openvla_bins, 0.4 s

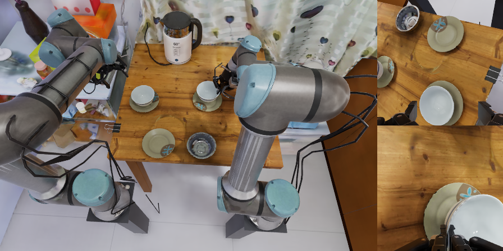R 150 -167 1142, -30 47 83, -95 -20 -23, 5. L -294 -185 979, 40 53 75, -86 49 11, 87. Camera 981, 1 -51 -86

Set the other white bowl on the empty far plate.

128 131 132 128 128 128 0 128 128 128 128 128 128 255
